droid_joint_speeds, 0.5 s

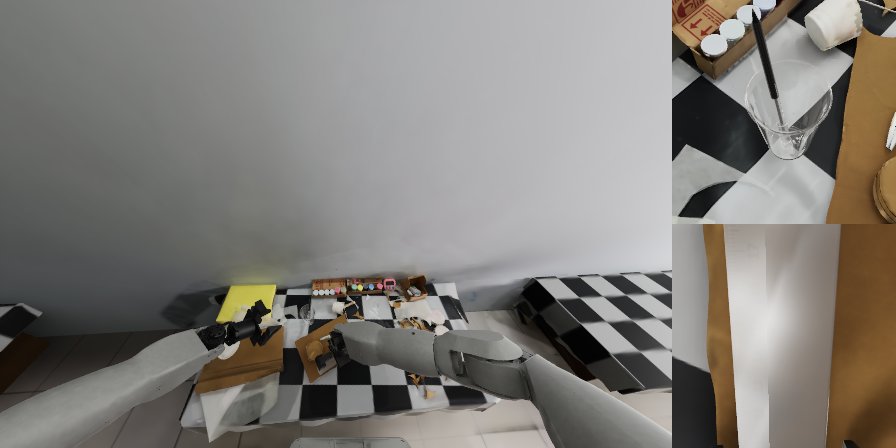R joints -43 -17 99 69 17 -32 50, 411 40 20, -1 0 -100, 87 49 0, 39. L joints 18 72 -63 -99 50 -3 13, 474 299 229, 54 -61 -58, -75 -66 -1, 79. Torso joints -378. Base. Camera 156 60 973, 77 0 -64, 0 -100 0

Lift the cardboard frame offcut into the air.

[0.00, -0.09, -0.11, 0.19, 0.01, 0.00, 0.10, 0.56, 0.00, 0.00, 0.00, 0.00, 0.00, 0.00, 0.00, 0.11, 0.000, 0.000, 0.000, 0.000]
